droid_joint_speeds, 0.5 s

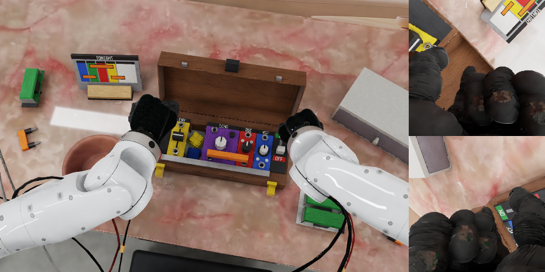R joints -35 -37 3 -108 -58 17 43, 448 -192 101, -7 -11 -99, -97 -22 9, 35, tips 8 -121 201, 5 -172 200, 8 -122 129, 21 -120 123, 31 -118 111. L joints 73 -46 -34 -119 96 26 -46, 436 136 156, 30 -1 -95, 95 -3 30, 35, tips -11 119 190, -11 169 193, -1 122 126, 9 123 120, 18 125 100. Camera 85 -24 957, 38 6 -93, 15 -99 0

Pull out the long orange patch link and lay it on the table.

[-0.03, 0.54, -0.37, 0.62, -1.32, -0.24, -1.78, 0.69, 0.002, -0.003, -0.001, 0.003, 0.005, -0.002, 0.000, 0.000, 0.000, 0.000, 0.000, 0.000, 0.000, 0.000, 0.000, -0.28, -0.93, 0.24, 0.47, 0.12, -0.16, -0.73, 0.70, 0.002, 0.003, -0.001, 0.000, 0.000, 0.000, 0.000, 0.000, 0.000, 0.000, 0.000, 0.000, 0.000, 0.000, 0.000]
